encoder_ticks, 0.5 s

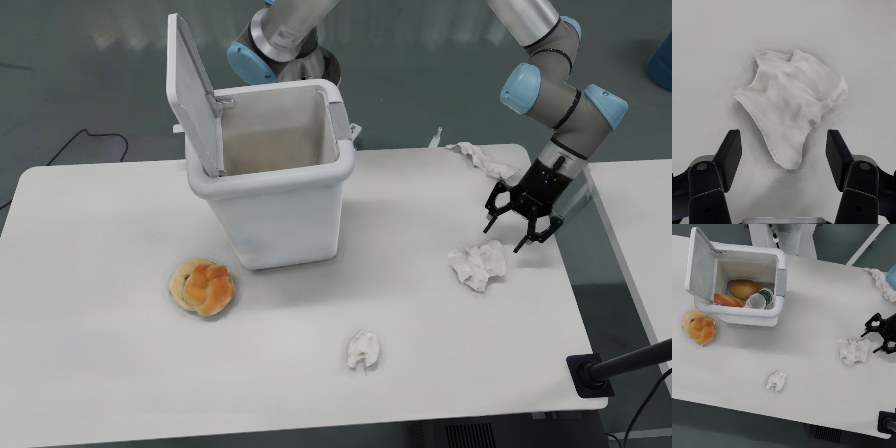R joints 180 -126 -90 -66 54 109, 292 623 59, 60 -16 -79, -26 -97 0, 64. Camera 797 476 864, -43 -19 -88, -42 91 1
4091,614,1027,1300,2657,3292,64

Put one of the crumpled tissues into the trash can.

4091,584,1015,1342,2657,3292,64
